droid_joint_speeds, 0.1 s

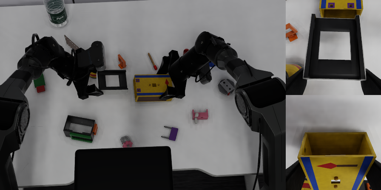R joints 18 126 -86 39 56 79, 387 -71 38, -3 51 -86, -100 -6 0, 72. L joints -12 114 -77 -37 53 96, 383 116 84, 7 -50 -86, -100 -7 -4, 65. Camera -193 17 1144, 45 -2 -89, -5 -100 0

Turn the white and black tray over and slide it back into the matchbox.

[0.00, 0.00, 0.00, 0.00, 0.00, 0.00, 0.39, -0.01, -0.02, 0.02, 0.03, -0.01, -0.05, 0.46]
